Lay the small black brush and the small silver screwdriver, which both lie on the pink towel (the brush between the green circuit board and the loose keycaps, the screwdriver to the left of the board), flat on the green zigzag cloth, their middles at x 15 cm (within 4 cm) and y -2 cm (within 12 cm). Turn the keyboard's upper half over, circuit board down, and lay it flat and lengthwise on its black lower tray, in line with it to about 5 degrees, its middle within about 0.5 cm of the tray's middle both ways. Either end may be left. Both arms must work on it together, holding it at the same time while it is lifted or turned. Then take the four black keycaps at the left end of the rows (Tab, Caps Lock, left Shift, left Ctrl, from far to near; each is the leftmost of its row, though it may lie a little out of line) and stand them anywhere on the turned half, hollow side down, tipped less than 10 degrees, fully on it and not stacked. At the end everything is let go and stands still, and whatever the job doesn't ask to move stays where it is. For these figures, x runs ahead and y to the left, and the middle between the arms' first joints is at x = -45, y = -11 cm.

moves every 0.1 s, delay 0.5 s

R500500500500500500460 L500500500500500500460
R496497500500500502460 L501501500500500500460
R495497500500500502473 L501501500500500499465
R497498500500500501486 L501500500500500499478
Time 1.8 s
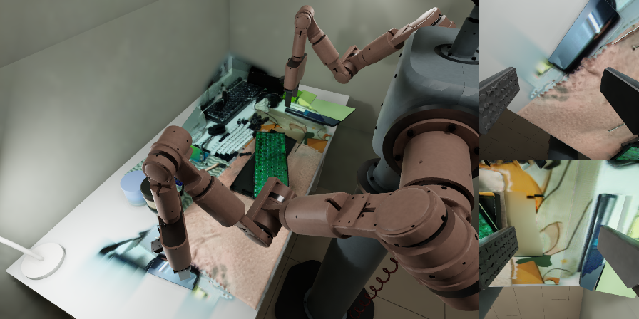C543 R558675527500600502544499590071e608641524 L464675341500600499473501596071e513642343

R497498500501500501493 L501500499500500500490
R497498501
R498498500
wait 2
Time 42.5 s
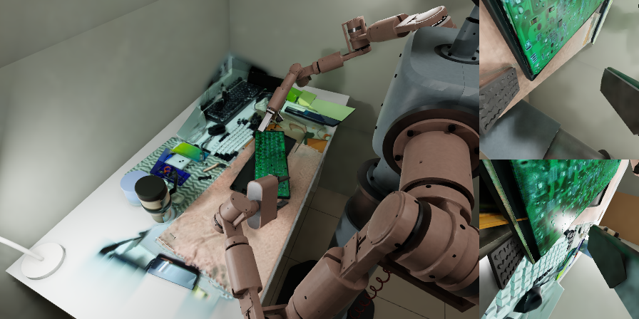C543 R523694496451551430498419442061e626622546 L541692416561543567503414552082e513657294

L500503500
hold
L500500500
hold
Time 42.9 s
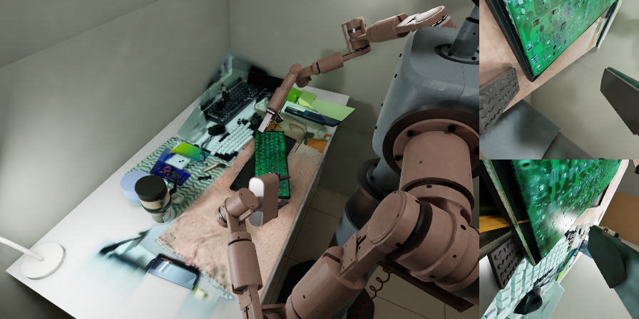C543 R523695496451551430498419442061e626623546 L541692416559547566504417556082e512656294

hold
hold
L500500501
L500500502
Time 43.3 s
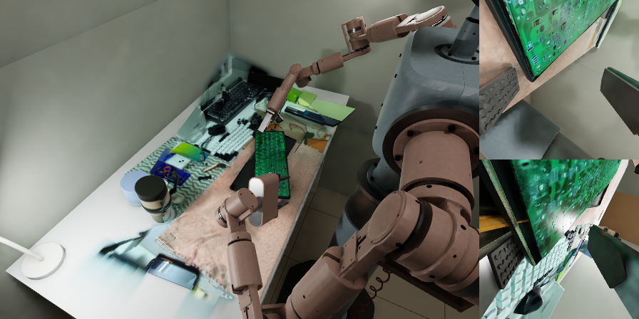C543 R523695496451551430498419442061e626623546 L541692416559546566503417555082e511656294

L500500503
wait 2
L500501502
L500501503
hold
L500500500
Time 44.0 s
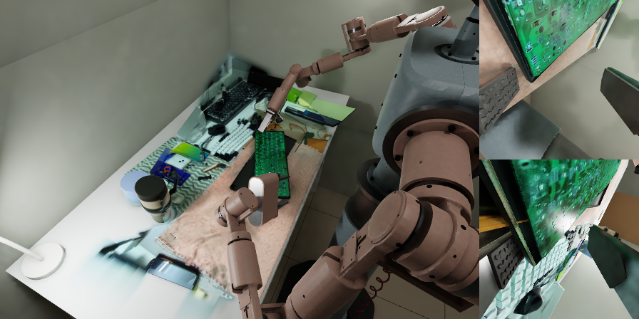C543 R523695496451551430498419442061e626623546 L541692417559547566503417556082e511656295

hold
hold
hold
L500500501
L500500502
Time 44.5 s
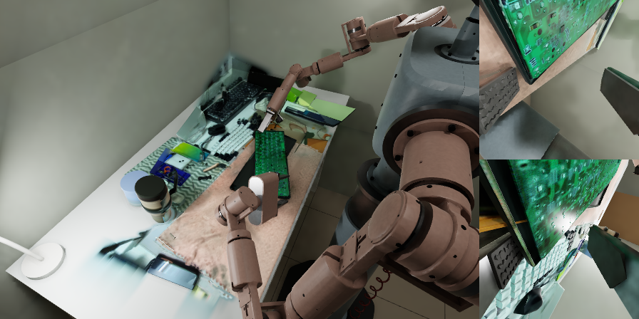C543 R523695496451551430498419442061e626623546 L541692417559547566503417556082e511656295

L500500503
L500500502
L500500500
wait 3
R500500501500500500495 L500499499
R500501502500500500495 L500498497
R500501502500500500492 L500498496501501500500
R500500501500500500493 L500499498
R500500501500500500489 L500499499502500500500
R500501502500500499489 L501498498504500500500
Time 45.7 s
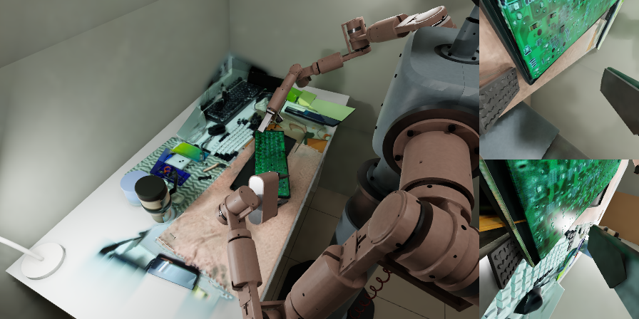C543 R523695496451551430498419442059e626623546 L541692418559547566504417556082e511656295

R500500502500500499493 L501498497504500499500
R500500501 L500498497503499499500
L500498498
R500500502500500500495 L501499498503500499500
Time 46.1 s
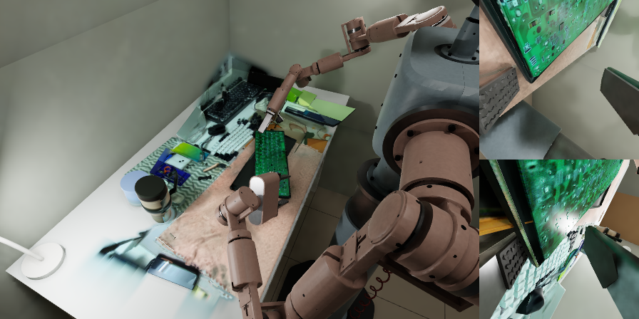C543 R523696497451552430498419441046e626623546 L542692417559546566506415553082e512656294

R500500502500500499495 L501499498505501499500
R500500502499500499492 L500498498504500499500e501500494
R499500502499500500493 L500498498e499499495
R499501501500500499489
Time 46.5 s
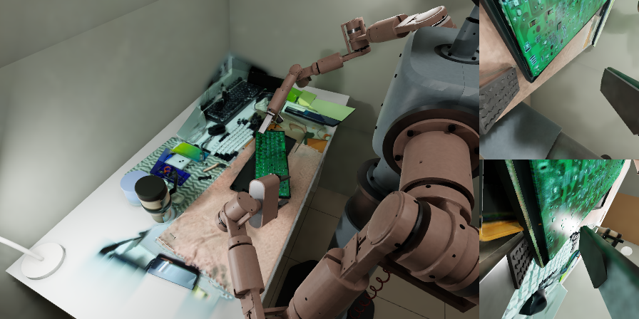C543 R524697497452552430497419441041e626623545 L542691416559542569505413549082e514657292

R500500502500500499489
R500500501500500499492
R499500501500501499489
R499499501500501498495
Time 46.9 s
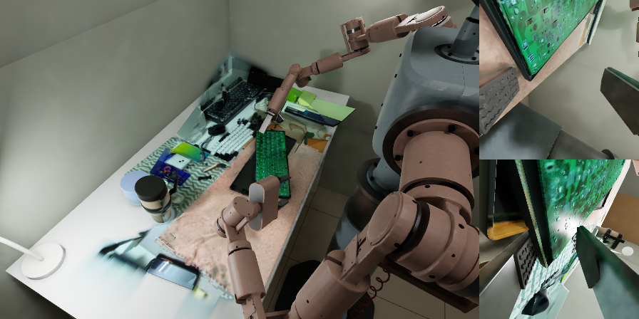C543 R524697498453553429496419442032e625623545 L541691415559539571505411545082e514658291

R500499501500500496489
R500498500500500495495
R499497500500500494489
R499498501500500493495 Le495496498
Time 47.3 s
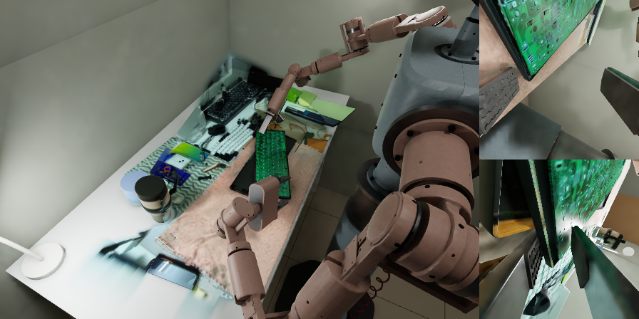C543 R524697498453553429496419442025e624622545 L541691415559539571505411545082e514657290

R499499501500500496495 Le495496498
R499499500500500500495e496493501
R500500500500500500505e498495502
hold
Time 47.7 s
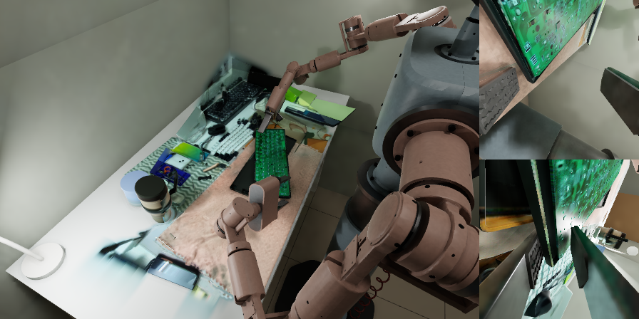C543 R524696498456556429489419443025e622621546 L541691415559539571505411545082e514657290

hold
hold
hold
hold
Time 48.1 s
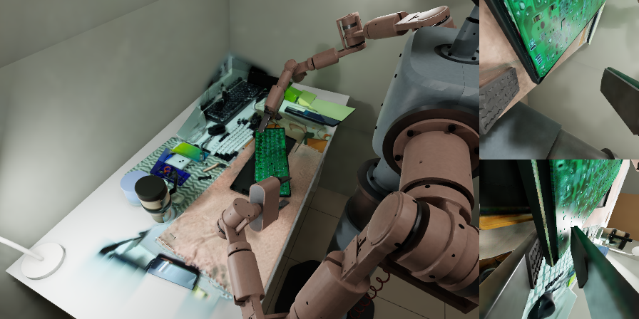C543 R524696498459557429486419443024e620618546 L542691415560538570504411545082e513657290

hold
L500500503502500500500
R499500501 L500500506504500500500
L501501508504500500500
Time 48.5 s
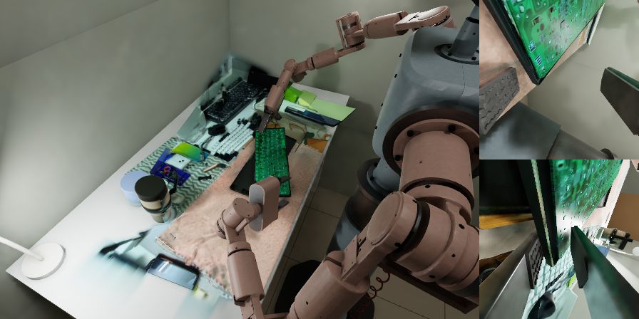C543 R524696498459557429486419443024e620618546 L542691415560538571505410544082e514657290

L501500508503500500500
L501500507
L501499507502500499500
L500499505
L500499504501499500500
L501499504502499500500
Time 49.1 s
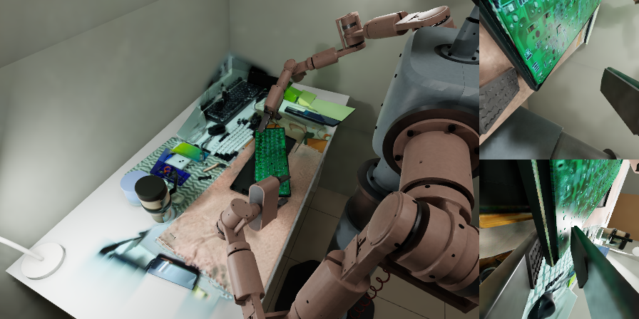C543 R524696498459557429486419443024e619618546 L541691418560535572505409540082e515658291

Re499495502 L501499503
R500499499500500502500e501496503 L500497503502500500500
L500496503
R501499500500500502500 L500496502502499500500
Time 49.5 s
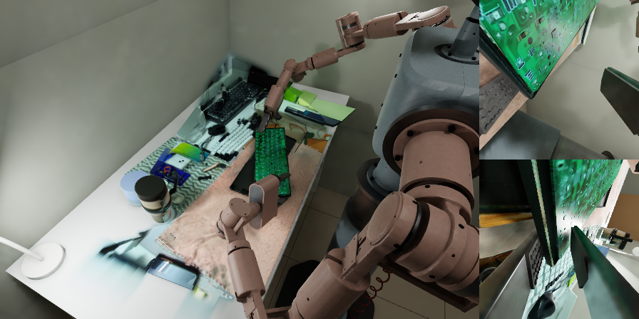C543 R523696498459557429486419443024e619618546 L541691419560534573504408539082e515658293

L501497501
R500499500500500503500 L501497501502499501500
R500499500500500503500 L500497501e497498497
R500499500500500503500 L500496501e496498497
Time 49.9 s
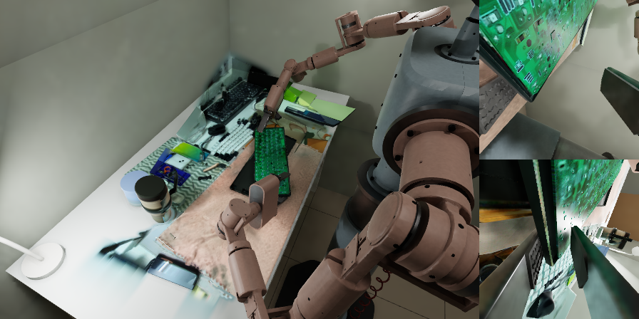C543 R523695498458557430488419442024e620617546 L542691420559532574504407537082e516659293

R500499500500500503500 L500496501502499500500
R500499500 L500496501
R500499499501500502500 L500496501
R500497499501500504500 L500494501502499500500
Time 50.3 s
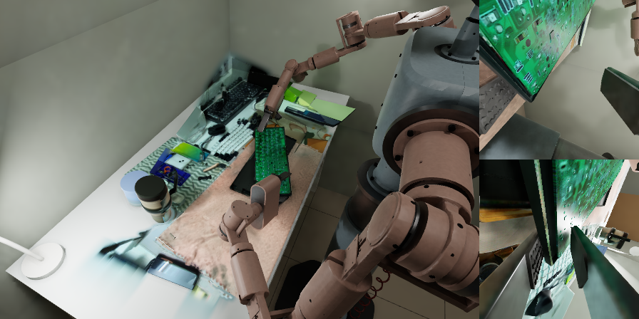C543 R523695499456556429490419442024e621618546 L542690420558531575504407535082e517660292

R501496500500500506500 L501492501503498501500
R501498501500500504500 L501495501
L500498501
hold
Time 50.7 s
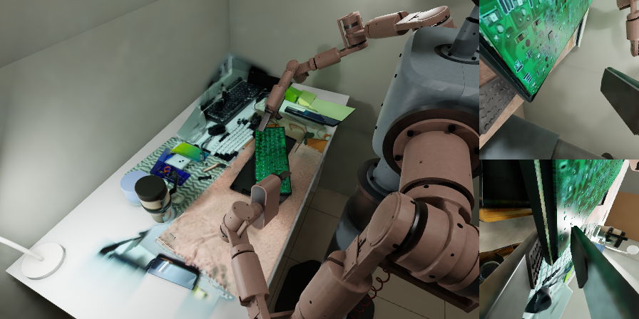C543 R523694499454554430492419442024e623618547 L542689420557530576504406534083e518660291

hold
L500498501
L501498501
hold
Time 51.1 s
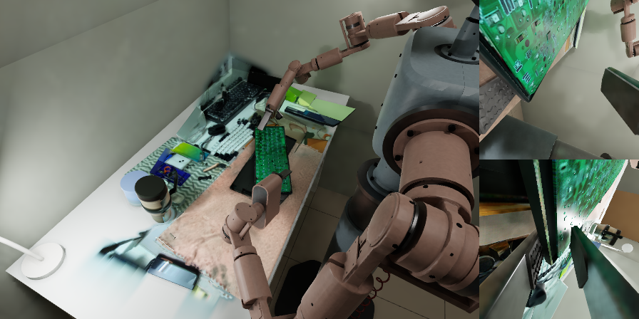C543 R523693499452553430495418442024e624618547 L542688420556529578504405532083e518660290

hold
hold
R501497500499500500500 L498499499501500500495
R502493500498500499500 L496499497502500500495
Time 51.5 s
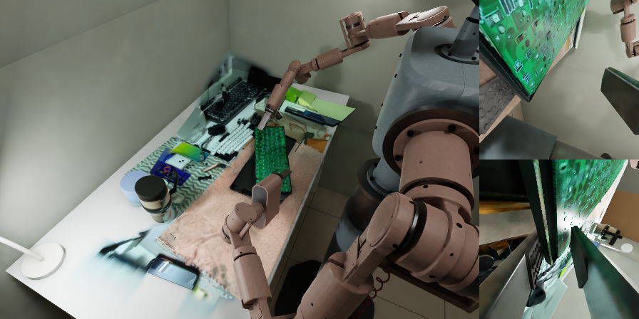C543 R523693499452552430495418442024e624618547 L542688421556529578504405532083e518660290

R504488501495501499500 L492495496503500500493
R506486501492501498500 L489492495504499501493
R507486501491501498500 L487492495504499501493
R506486501491501499500e506510497 L488493495504500500493
R504489500492501499500e506512496 L490495497503500500493
R505491501492502499506 L489495498503499500493
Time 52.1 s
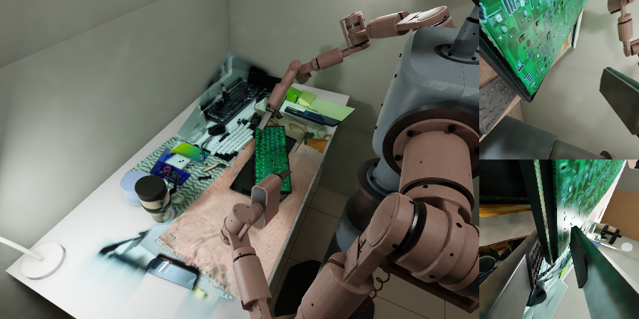C543 R524691499452550428494416446023e625619548 L540686420556526579505404528077e519660289

R506489501491502499500 L488494497504499500493
R505489501492501499500 L488495497504500500493
R505490501492501500506 L489495498504500499493
R506489501491501500500e506514494 L488493499504499499493
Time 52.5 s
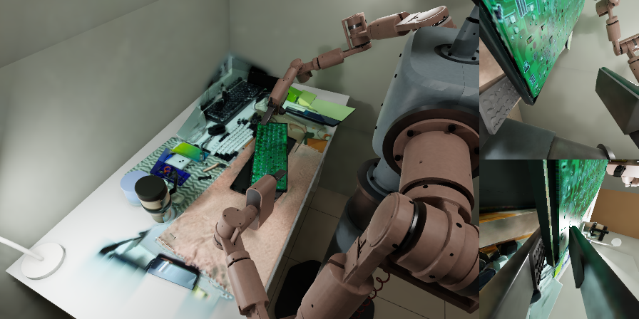C543 R526686498453543423493411455021e627620547 L536683418555522580505403523069e518660288

R506489500490501500500e506516493 L488493499504499499493
R508487499488502502506 L484488499505499499493
R509485499487502502500 L481484500506499498493
R510484498486501503500 L479482501507499497493
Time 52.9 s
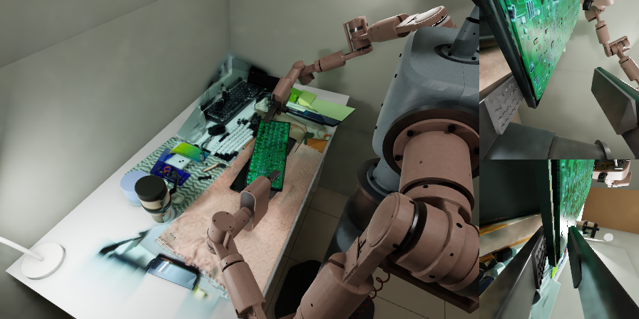C543 R529681499452534419492406466017e629624546 L531681417555517582505402517061e518659288

R510484497485501504506e504524485 L480483501507499497493
R508487497487501504500e504524484 L483485502506499497493
R507491498491501503500 L487488502504500497493
R503494498495500501506 L493493501502500499493
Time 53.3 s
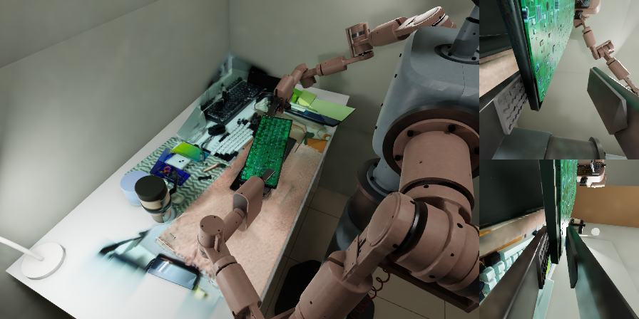C543 R533675499449517416494402484014e631630542 L524675417554509584503400508052e518659290

R500496500e502508494 L497496501500500500493
R500498500e503507495 L500499500500500500493
R500499500500501500506 L500500500500500500493
R500499500 L500500500500500500493
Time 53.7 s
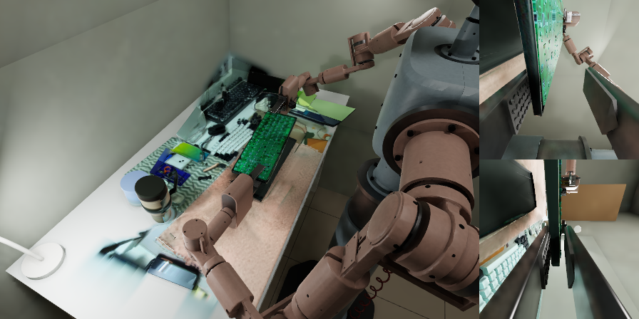C543 R536671498448503415498400498012e632636539 L518670418553501585500400501044e517659293

L500501499500500500493
L501501499500500500493
L500500500500500500493
L500499500500500500493
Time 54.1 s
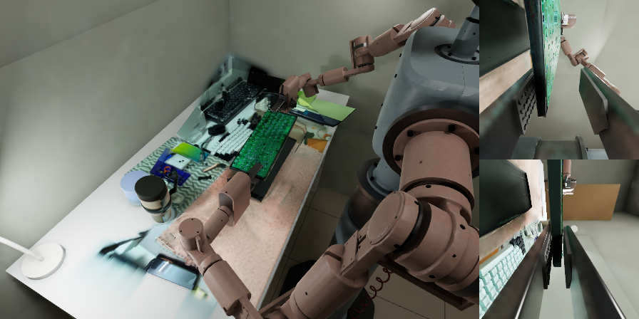C543 R535670497448501415499400499008e632638537 L517669418553500585500400500036e516658294

L500500500500500500493
L500500500500500500493
L500500500500500500493
L500500500500500500493
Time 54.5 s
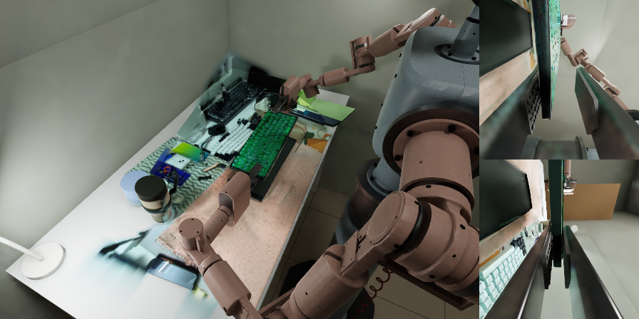C543 R536670497448501415499400500008e633638537 L517669418553500585500400500026e516658294

L500500500500500500493
L500500500500500500493
L500500500500500500494
L500500500500500500495
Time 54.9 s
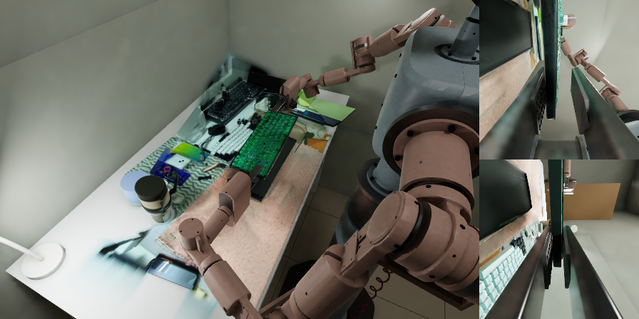C543 R536670497448501415499400500008e633638537 L517669418553500585500400500018e516658294

L500500500500500500495
L500500500500500500495
L500500500500500500495
R499499500501499504500 L501501500501500503495
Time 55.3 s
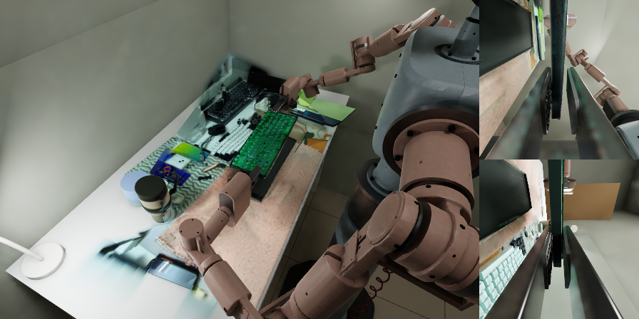C543 R536670497448501415499400500008e633638537 L517669418553500585500400501009e516658294

R499497500502499507500 L501503500503499506508
R499494499505500511500 L500504500505499511500
R501493499507500514500 L500504499507500515500
R502492499507500516500e504509494 L500504500508500516500
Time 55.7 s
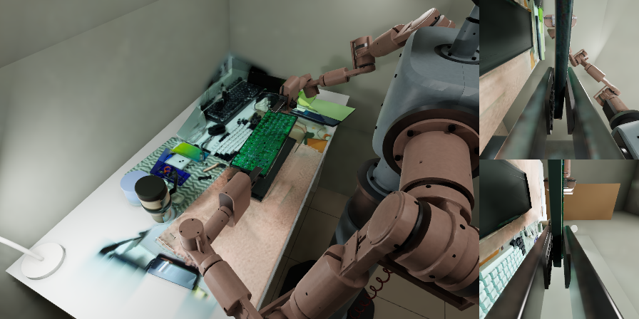C543 R536670497448501415500400499008e633639537 L517669418553501585500400500008e516659293

R502492499507500516500e504510493 L500504501508500515500
R502493499508500516500 L499505501508500515500
R502492499508501516500 L499505501508500516500
R503492498508500516500 L498504501508500516500
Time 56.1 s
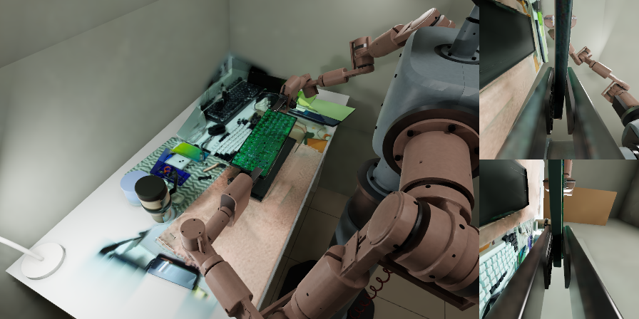C543 R535667497448499414516402492008e632639536 L517671418552503585516402493008e517659294

R504494499508500516500 L498504501507500516500
R504494499508500516500 L498504502508500516500
R504494498507500516500 L497505502508500516500
R505494498507500516500e503507495 L497504502508500516500
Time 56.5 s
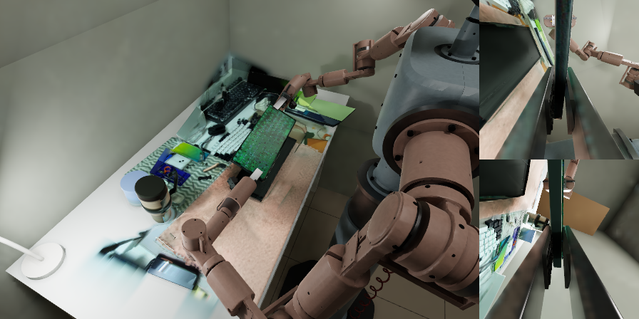C543 R537664497449496414542412479008e634642535 L517673418552505586542412479008e519660295

R505494498508500516500 L497503502508500516500
R505495497508500516500 L496503502508500516500
R505496497507500516500 L496503502508500516500
R505496498507500516500 L496503503508500516500
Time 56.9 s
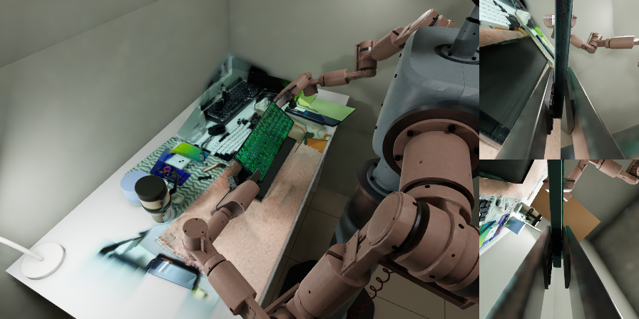C543 R538661496450494413560426470008e635642535 L515674419550507586560426471008e520661296

R505496498508500516500 L495503503508500516500
R505497497508500516500 L495503502508500516500
R506498497507500516500 L495502503508500516500
R506498497508500516500 L495502503508500516500
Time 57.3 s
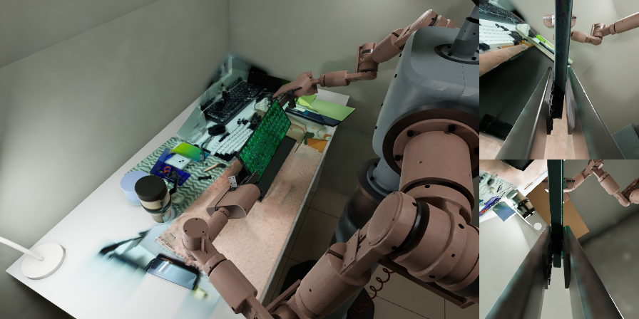C543 R540659495452493412576448463008e636644534 L514676420549508587576447462008e521661297

R506498497508500516500 L495502503508500516500
R506500497507500516500 L494501503507500516500
R506500497507500516500 L494501503508500516500
R506500497508500516500 L494501503508500516500
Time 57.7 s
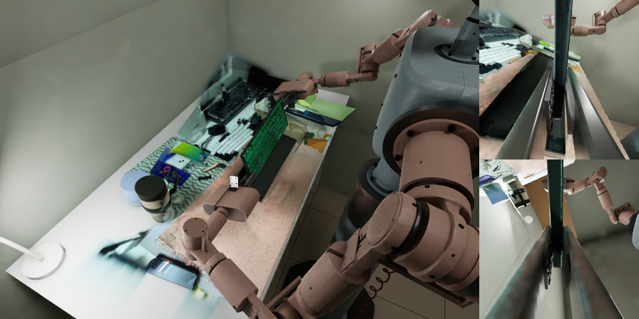C543 R543658494454492411587476457008e637645533 L511677421547509588587476457008e522662299

R506501497508500516500 L494500503508499516500
R505502497507500516500 L494500503508500516500
R505502497507500516500 L495500503508500516500
R505502497508500516500 L494499503508500516500
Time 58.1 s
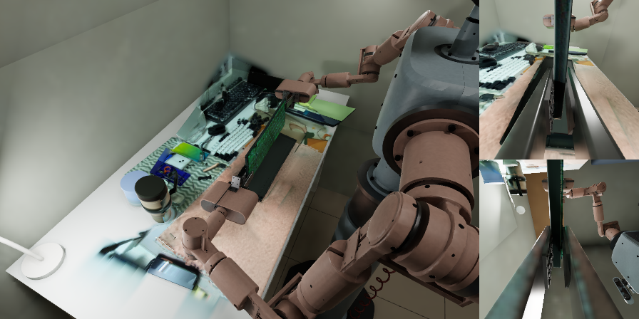C543 R545658493456491410590504456008e638646532 L509678422545510589589504455008e523662301

R505503498508500516500 L494499503508500516500
R505504498508500516500 L495499503508500516500
R505504497507500516500 L495498503508500515500
R505505497507500516500 L495498503508500516500
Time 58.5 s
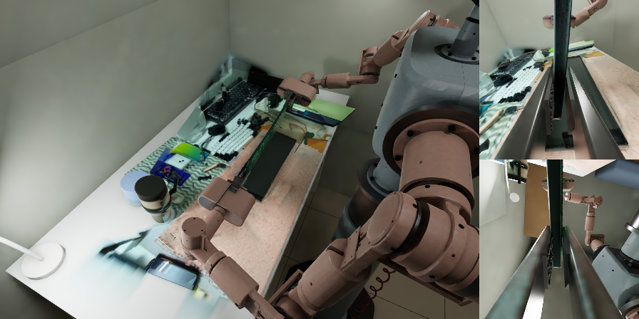C543 R548659491459492409585532458008e638647531 L507677423542509590585531457008e524663302

R504505498508500516500 L495498503508500516500
R504506498508500516500 L495498503508500516500
R504506498508500516500 L495497503508500516500
R503506498508500516500 L496497502508500516500
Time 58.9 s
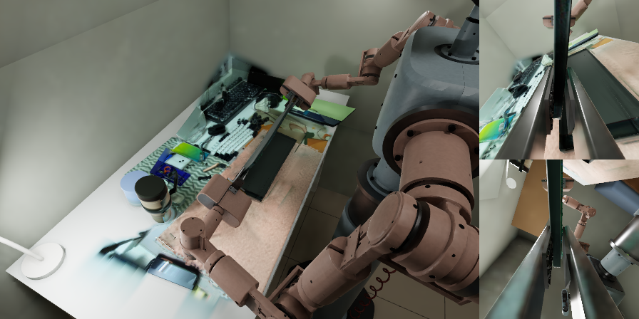C543 R550661490461493408574557464008e638648530 L504677424540508591574557463008e524663304

R503507498508500515500 L496497502507500515500
R503507498509499515500 L497497502506501516500
R503508499510498515500 L497497502505501517500
R502508499511498513500 L497497502504502517500
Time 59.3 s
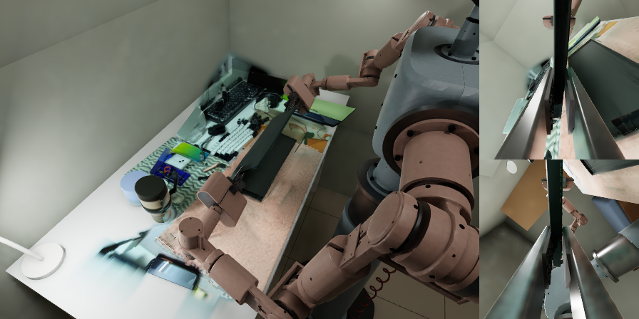C543 R551663490462495408557578472008e638649529 L502676425539506592556577471008e524663306

R501507499513498512500 L498496501503502518500
R501509500514498512500 L497498501501502518500
R501511500515498511508 L498501501499502518508
R501513500515498508500 L499505500498502517500e500500502
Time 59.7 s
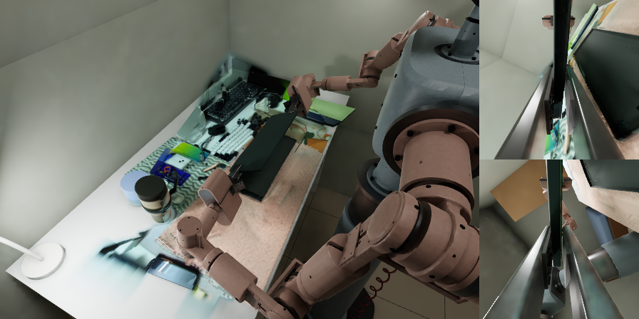C543 R553667489464499407540590483009e638649529 L501674426538507592538590478008e524662307

R501515500515498507500 L500507500497502516500e502501501
R501511501510499505508 L500506500498501511508
R500509501508500502500 L499508500497500508500
R500510500509500501500 L500511500496500508500
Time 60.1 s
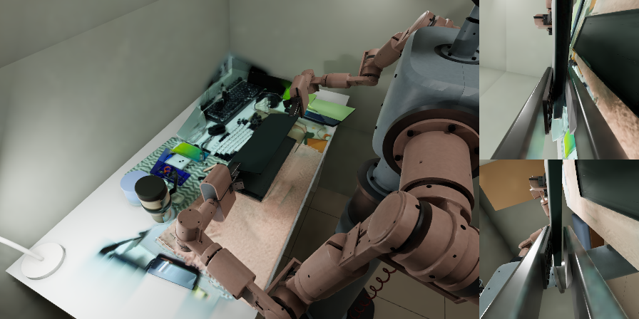C543 R553670489467511406524597503011e639648531 L499673427538514591513597480011e522662307

R501511501510499501500e507493508 L500510500496500507508
R501510501509499500508e506493507 L500509499496500506500
R500506501505500500500 L500506499497500504500
R500505500504500500500 L500506500497500503508e493497494
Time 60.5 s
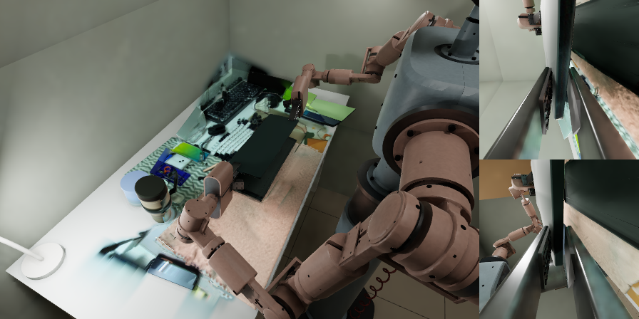C543 R553676489467526409517596522013e642646533 L499675427536525590493597476014e522662307

R500506500504500499500 L500508500496500502500e492496493
R500506500504500499500 L500509499496500502500
R500506500504500499500 L500507499497500502500
R500505500504500499500 L500506500497500502508
